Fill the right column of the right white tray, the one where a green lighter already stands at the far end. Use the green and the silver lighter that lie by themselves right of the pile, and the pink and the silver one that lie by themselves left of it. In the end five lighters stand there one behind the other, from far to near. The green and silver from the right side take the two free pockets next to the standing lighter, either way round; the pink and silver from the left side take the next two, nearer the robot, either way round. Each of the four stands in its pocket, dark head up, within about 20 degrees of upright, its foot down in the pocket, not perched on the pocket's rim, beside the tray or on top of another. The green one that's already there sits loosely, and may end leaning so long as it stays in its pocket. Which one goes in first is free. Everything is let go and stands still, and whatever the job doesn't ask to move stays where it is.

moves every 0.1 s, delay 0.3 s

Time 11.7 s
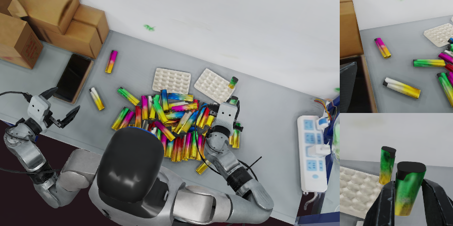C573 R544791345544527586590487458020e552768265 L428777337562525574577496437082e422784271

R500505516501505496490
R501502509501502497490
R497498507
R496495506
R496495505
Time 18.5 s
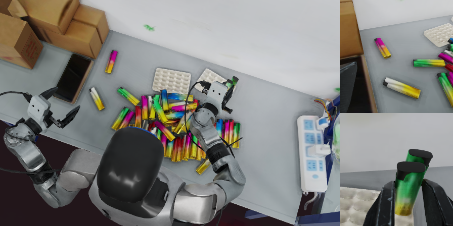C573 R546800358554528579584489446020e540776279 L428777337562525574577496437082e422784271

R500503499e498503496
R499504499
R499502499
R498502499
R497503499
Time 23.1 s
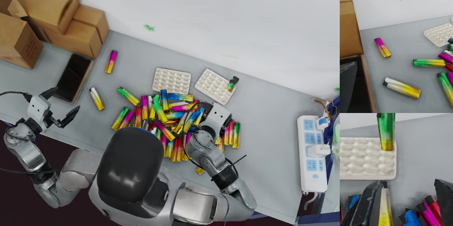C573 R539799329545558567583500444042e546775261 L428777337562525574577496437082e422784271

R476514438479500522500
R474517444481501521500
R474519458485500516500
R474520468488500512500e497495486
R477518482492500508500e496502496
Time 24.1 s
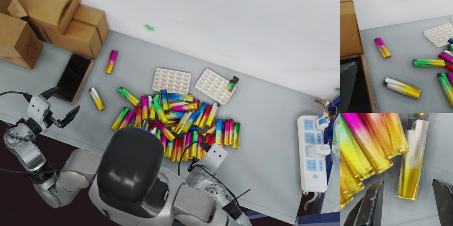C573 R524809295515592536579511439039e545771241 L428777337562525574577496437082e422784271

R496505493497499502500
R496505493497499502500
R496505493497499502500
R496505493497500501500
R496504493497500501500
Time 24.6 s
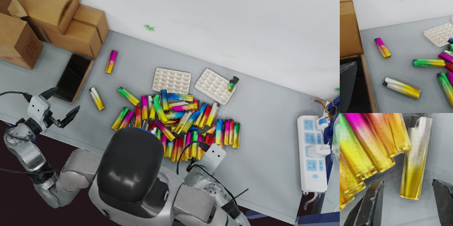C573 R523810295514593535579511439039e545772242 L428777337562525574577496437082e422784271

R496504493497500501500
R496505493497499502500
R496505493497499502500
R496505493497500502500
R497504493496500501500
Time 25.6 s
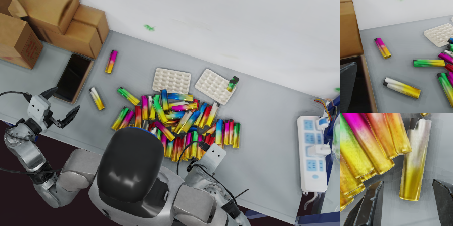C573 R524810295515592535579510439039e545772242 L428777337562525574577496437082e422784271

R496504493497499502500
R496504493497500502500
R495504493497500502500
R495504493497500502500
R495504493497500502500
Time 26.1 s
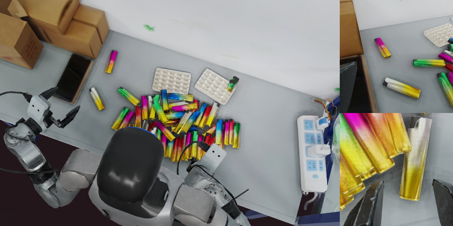C573 R524810295515592535579511439039e545772241 L428777337562525574577496437082e422784271

R495504493497499502500
R495504493497499502500
R496503494497499501500
R497503495497500501500
R497503495
R496503496
R496503496
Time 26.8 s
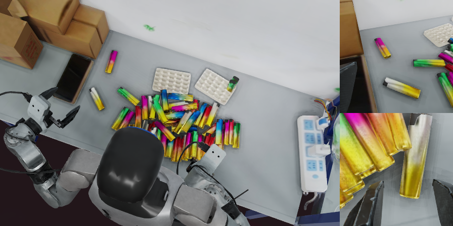C573 R523810295515593534579510439039e545772241 L428777337562525574577496437082e422784271

R496503496
R497503496
R497503496
R497503496
R497503496
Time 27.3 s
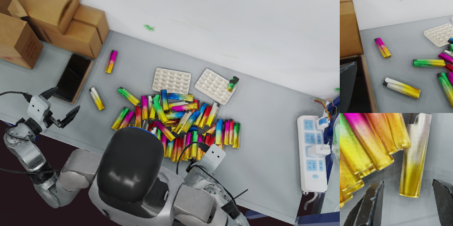C573 R523811294515593534579510439039e544772241 L428777337562525574577496437082e422784271

R497503496
R497502496
R498502497
R498502497
R498502497
R498502497
R498502497
R498502497
R498502497
R498502497
R498501497
R499501498
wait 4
R500501500
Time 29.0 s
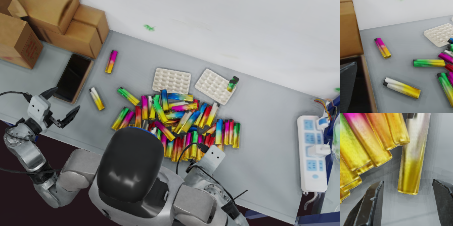C573 R523811294514593533578509439039e544772241 L428777337562525574577496437082e422784271

R501502500
R502503500
R503504500
R503506501
R503507501
R503508501e503497500
R502509501e502498500
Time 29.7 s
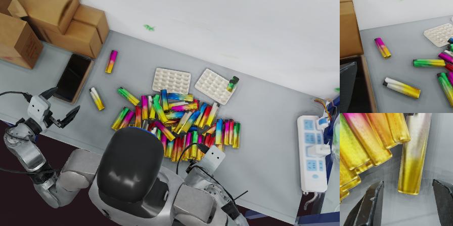C573 R522813293513594532578510439039e544772241 L428777337562525574577496437082e422784271

R502508501
R502506502
R501503502
R500502501
R500502500501500500462
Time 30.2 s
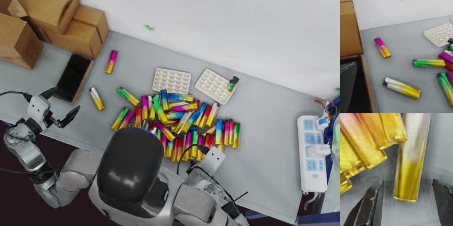C573 R523816293513594532579510439039e545771240 L428777337562525574577496437082e422784271

R500501500500500500462
R500501501500500500476
R500501500500500500481
R500501500500500499481
R500500500500500499481
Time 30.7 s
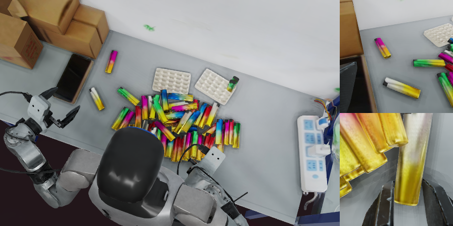C573 R523816294513593533578510439021e544771240 L428777337562525574577496437082e422784271

hold
hold
R500497500502500502490
R500494500504500504490
R506487500506495505490
R511482501508491506490
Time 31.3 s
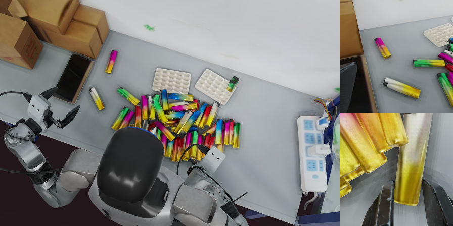C573 R523816294513593533578510439021e546769239 L428777337562525574577496437082e422784271

R525484498506482503490
R532488497505476501490
R546493494502468495490
R553495495502463493490
R561495496502459490490
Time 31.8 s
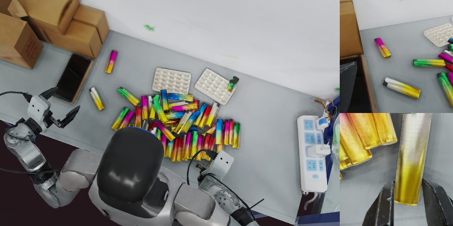C573 R531812290502592538588517455021e551753236 L428777337562525574577496437082e422784271

R564494499503458489490
R562496500503461489490
R558499500503464489490
R545505497501473491490
R533510491498481493490
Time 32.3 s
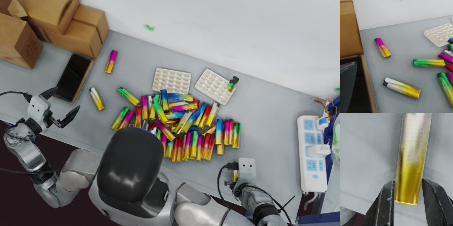C573 R552812283489593534599509508021e555733240 L428777337562525574577496437082e422784271

R519512489497491496490
R511510490497496497490
R507505496499499498514
R507500500500500497514
R508499501500500497511
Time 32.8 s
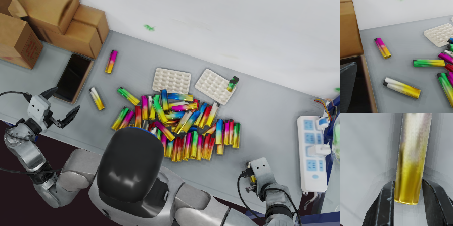C573 R562816281485594532594503535021e556735241 L428777337562525574577496437082e422784271

R508498502
R509498502
R508498502
R508497503
R507497504497501496500
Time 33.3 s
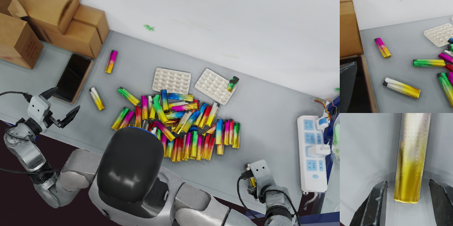C573 R562816281485594531593503536033e557737241 L428777337562525574577496437082e422784271

R507496506493502495500
R505496509483503492500
R503497511475505491500
R501501507465507489500
R502505496458508487500
R506504491459508486500
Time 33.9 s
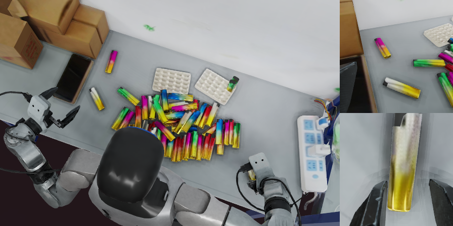C573 R563815288491597521594501535033e558740249 L428777337562525574577496437082e422784271

R511503489463509485500
R512502490475508488500
R511502493485506491500
R509502494494504495468
R506502497497503497468
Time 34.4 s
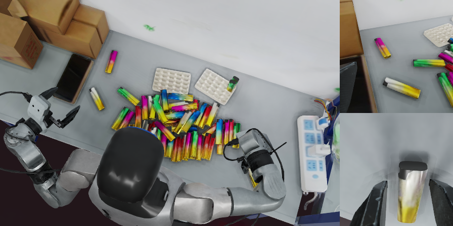C573 R560817292505596472595504530033e559752270 L428777337562525574577496437082e422784271

R501501498499502500481
R501501499500501500481
R501501499500501500481
R502501499
R502501498
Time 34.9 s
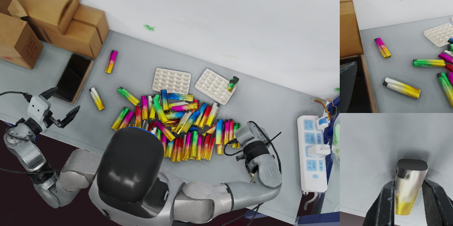C573 R562817291509594467596501528020e558753275 L428777337562525574577496437082e422784271

R502501499
R502501499
R502501498
R502501499
R502501499
R502496499501502500490 L501501501501502502460
R502491500502501500490 L502502503502504504460
R503478503510501502490 L504504506505510509469
R505466511519501503490 L506506509507515514488e485490502
R506456522533501506490 L509510513510521520500e479486508
R503453530542499509490 L512511515512526522500
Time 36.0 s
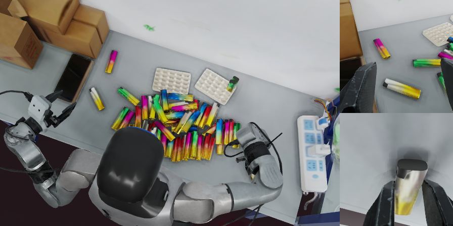C573 R562815288507594467596503527020e558749270 L429777338565525572574501433041e420783273

R503452542553500509490 L514512518515531526500
R500452557562500508490 L513516520517534531500
R492458578570504506490e479438494 L514520521518538535500e482479543
R489463593576509504490e493483500 L514523522519540538500e483472547
R488474581570518502490 L515524523520543540500
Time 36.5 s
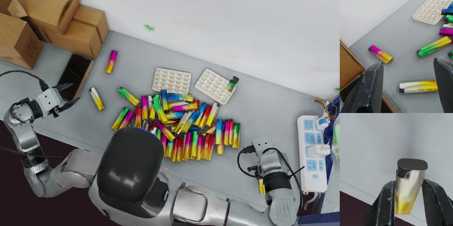C573 R565802287495599511597502522020e560735252 L433781345578539549536537414038e414778283

R489484565559523499490 L516523524520544539500
R484488559545524493490 L514524524520544540500
R483486559536524488490 L511527522519544541500
R481486555523524486490e491580522 L510527521518542540500
R481489549513525486490e481573536 L507526520517540540500
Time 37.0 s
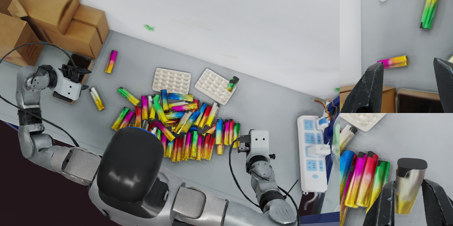C573 R557796320508551586600495494020e557739251 L441787358566572520454560435038e412767305

R486490544507525487490 L505523518516537537500
R489490543505523488490 L505521518515535534500
R494499535503519490490 L503517516513529529500
R495504530502516492490 L499516515511525527500
R501503522502511494490 L501516512509519521500
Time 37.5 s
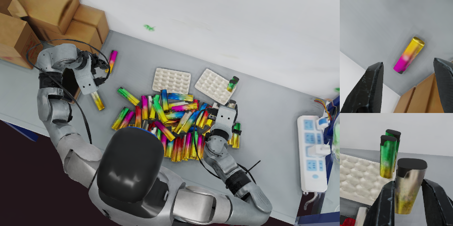C573 R544794343543529586590488459020e551769263 L448796368531594515405532494038e423759324

R503500518502506495490 L502514513508516516500
R506496511502503496490 L503510510506509509500
R504493509503501498490 L500506509505504505500
R503490507504501499490 L503499508504501501500e496492500
R502489507504500499490 L503496507503501500500e496489501
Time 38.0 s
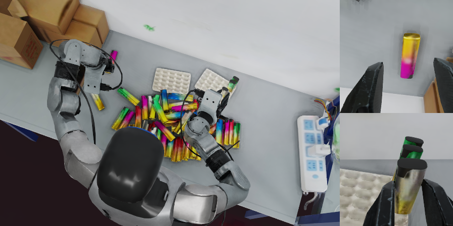C573 R542799351556528578583481447020e542776276 L448804372507598520403502525038e429756328

R502489506504500499490 L504494505
R502488506504500498490 L507495504502501498500
R502488506504501498490 L506492505503500498500
R502488506504501498490 L505492506503500498500
R503488506504501498490 L504492506502499498500
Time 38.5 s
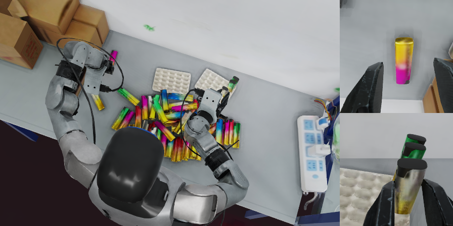C573 R542799351556528578583481447020e541777276 L448806372505598521403500526038e428755328

R502488506504500499490 L503492506502499498500
R502489506504500499490 L502492506503499498500
R502489506504500499490 L503492506503500499500
R502488506504500499490 L504492506503500498500
R502489506504500499490 L504492507503500498500
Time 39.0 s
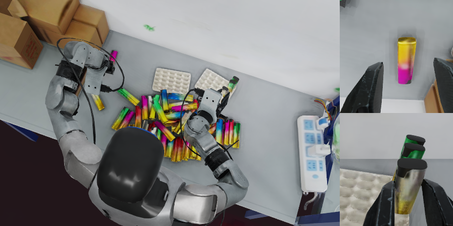C573 R542799351556528578583481447020e541777276 L448806372506598520403500526038e428755328

R502489506504500498490 L505491507503500498500
R503489506504501498490 L503492507503500498500
R503489505503501498490 L503492507503499499500
R502489505503501499490 L503491507503499499500
R502488506504500499490 L503491507
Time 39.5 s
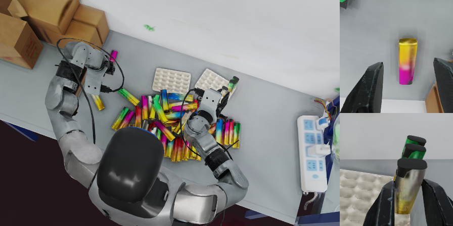C573 R542799352556527578583481447020e541777276 L448806372506598520404501526038e428755328

R501488506504500499490 L506492506502500497500
R501488506504500499490 L505492506502500497500
R502488506504500499490 L504492506503500498500
R502488506504500499490 L503492506
R502488506504500499490 L503492506
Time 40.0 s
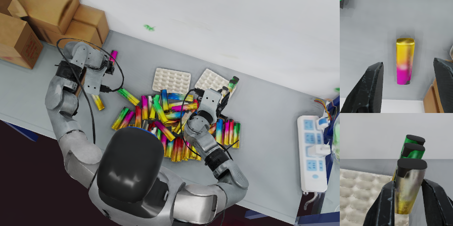C573 R542799351556527578583480447020e541777277 L448806372507598520403501526038e428755328

R502488506504500499490 L505491506502500498500
R502488506504500499490 L505491506502500498500
R502490504503500499490 L503492506
R502493503 L503493506
R501496502 L503493506
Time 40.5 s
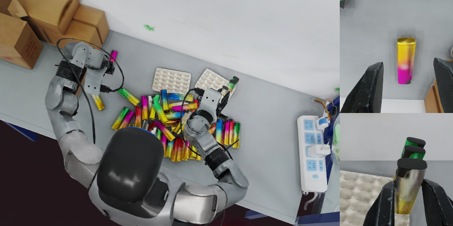C573 R542798352556526578583481447020e541776277 L448806372506598521403500526038e428755328

R501498501 L503493506503500499500
L504492506503500499500
L504492506503500499500
L504492506503499498500
L505492506502500497500
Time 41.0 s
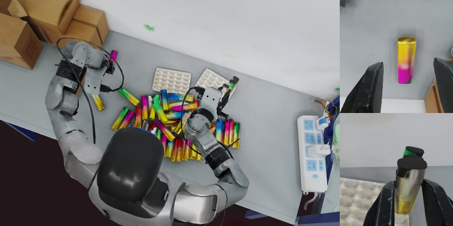C573 R542797353556525579583481447020e542776277 L448806372506598521404500526038e428755328

L505492506502500497500
L503492506
L502493506
L502493506
L502493506
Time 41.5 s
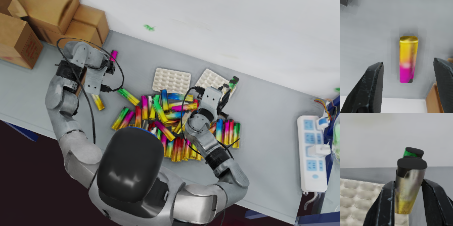C573 R542797353556524579583481447020e542776277 L448806372507598521404501526038e428755328

L503492506
L503492506
R500501502499500499490 L503495507503499499500
R500502503498500497490 L503498509503499499500
R499505504495499494490 L503506512503499499500
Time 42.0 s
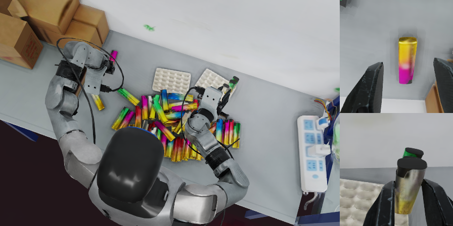C573 R542797353556524579583481447020e541776277 L448806372507598520404501526038e428755328

R497508505493497491490 L503513514
R496510505492497490490 L503515516503499500500
R496510504492497491490 L502515517503498500500
R496510503494498494490 L501511514503499500500
R497509501496498496490 L500507513503499500500e508493505
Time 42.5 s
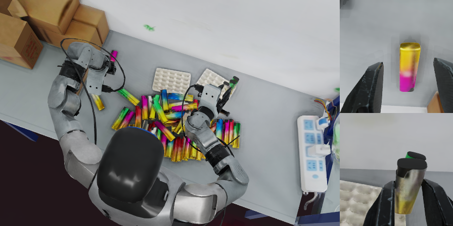C573 R543797355557523579581471449020e541775279 L449812374507598520403502526038e430756328

R497508500 L501501511503500500500e504491504
R497506500 L503498508
R496505500500500501490 L502497506502499499462
R495505499 L502496505502499500462
R496504498500499503490 L502496504501499500476
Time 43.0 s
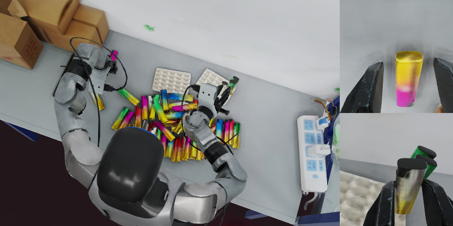C573 R543800356557523578580463452020e540775281 L449817377506597522403501525038e434755330

R497504497500499503490 L502496503501500500481
R498505498501499507490 L502497503501500499481
R500505498502499510490 L502496503501500499481
R502505498503499512490 L502496503
R502504498504500513490 L502496503
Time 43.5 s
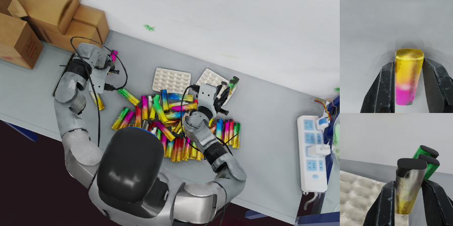C573 R542800356556523579581467452020e540776280 L449817377506597522403501524019e434755330

R503504499503500513490 L502496503
R504505498502500513490 L502496503
R504505497501499512490 L502496503
R504506497501500512490 L502497503
R503506497501500510490 L502497503
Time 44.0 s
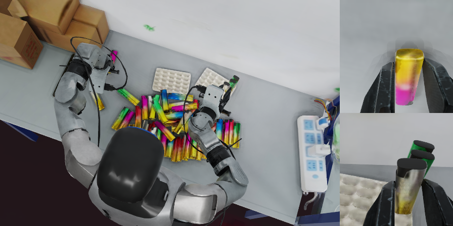C573 R544800356552527581585483451020e541776278 L449817377506597522403501524019e434755330

R503507497500500508490 L502497503
R502505497500500505490 L501497503
R501503498 L502497503
R500503498 L501497503
R499503498 L501497503
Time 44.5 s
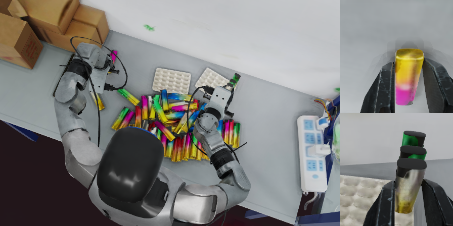C573 R546801355548531582587494451020e543776276 L449817377507597522403501524019e434755330

R499503498 L501497503
R499503498 L501497503
R499503498 L501497503
R499503498 L501497503
R499503499 L501497503
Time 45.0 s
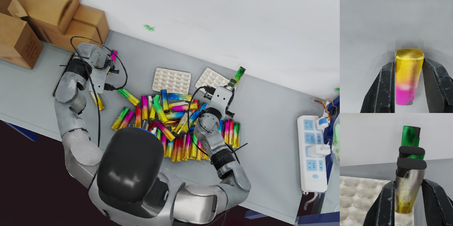C573 R546801355548531582587494451020e543776275 L449817377507597522403501524019e434755330

R500502499 L501497503
R500502499 L501498502
R500502499 L500499501
R500502499 L500499501
R500502499
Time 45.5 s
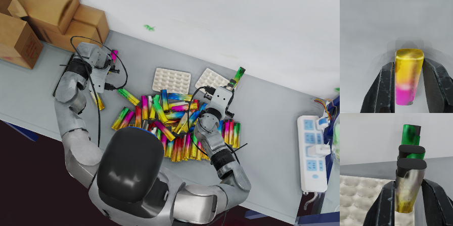C573 R546802355548532582587495451020e543776275 L449816378507597522403502524019e434754330

hold
hold
R500501500499500500523 L500494501
R500501500499500500523 L500490501
R499500499499500499519 L501479500
R499498498 L502471500
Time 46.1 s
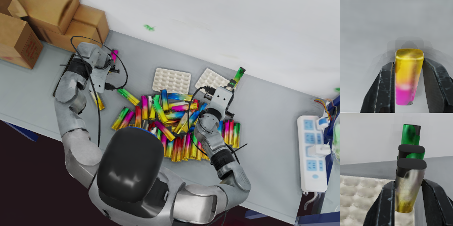C573 R546802355548532582587496451023e543776275 L449816378507597523403501524019e434754330

R495493492 L509462499505503500490
R492489487 L515458497508506501490
R487483483500499501500 L530456495516512501490
R484480483 L540457493521515502490
R481474489500498507500 L551463491528519503490e488505493
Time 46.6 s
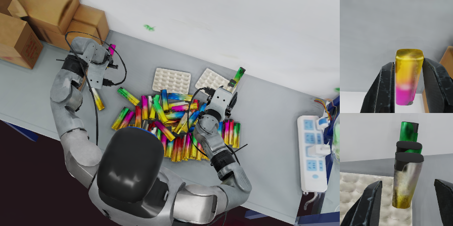C573 R545801352548532581587494450042e544776274 L450804378504596527404497526019e431751330

R479471497500498512500 L558466492533521504490e497507497
R475467506499497520500 L561473490536524506490
R472465513499497525500 L564476488538525506490
R467468516498496531500e491499524 L561475491540524506490
R463472517498496535500e485501525 L559474492540523506490
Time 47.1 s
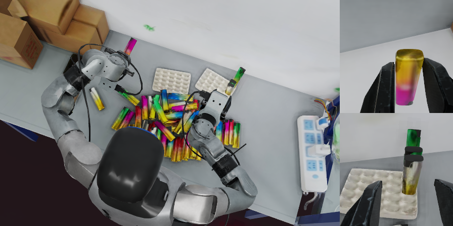C573 R537790349542539582588505452042e545774274 L471790374510579560416475548019e428754328

R463475518498496537500 L552477493537521506490
R464476519498496536500 L547478494534519506490
R466481518497496534500 L537485495527515505490
R469482516497496532500 L531491496522512503490
R475485513497497526500 L518500497514507501490
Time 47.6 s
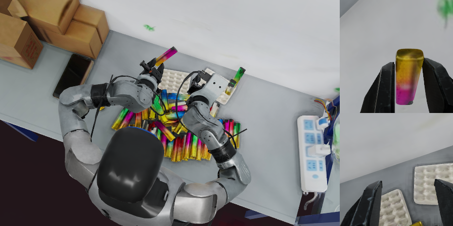C573 R522778356513555583577546457042e541773283 L496781369531541586439440551019e437759329

R479487511498498521500e478504513 L509507498507503500490
R486491507499498513500e480506509 L502509500
R493494504500499507500 L501501501
R502498502 L502497501e503492503
R498499501 L503495501e502492502
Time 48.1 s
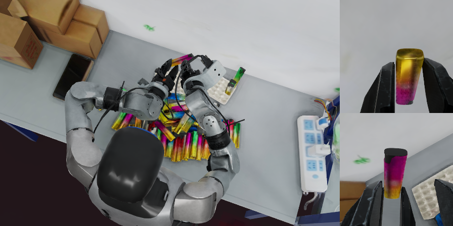C573 R510772362487558580556571458042e535772290 L503782367539526588447428545019e442756332

R497500500 L501498500
R497500500
R497500500 L501498500
R497499500 L501498501
R497499500 L501497501
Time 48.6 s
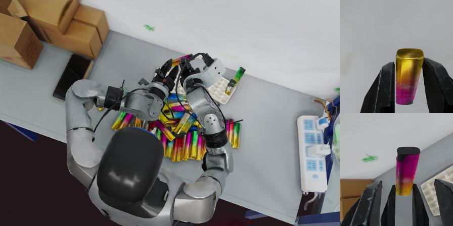C573 R511772362488558581555572457042e533773291 L504781367540525588447428544019e443754332

R497499500 L501497500
R496499500 L501497500
R496499500 L501497501
R497499501 L501497501
R497499501 L501497501
R497499500 L501497501
R497499500 L501497501
R497499500 L501497501
R497499500 L501497501
R497499500
R497499501
R498499501
R499498501
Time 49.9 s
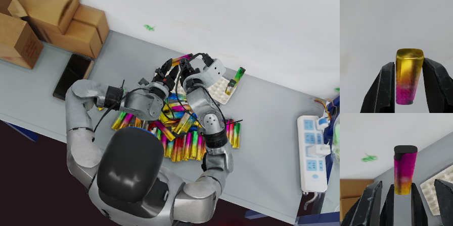C573 R511772362488558580555572457042e533773291 L504781368540524589446428544019e443754332

R499498501
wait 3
R500500501
R500500502501501499500
R501502506
R502504510501503499500 Le503489503
R502506512e487503504 Le504487503
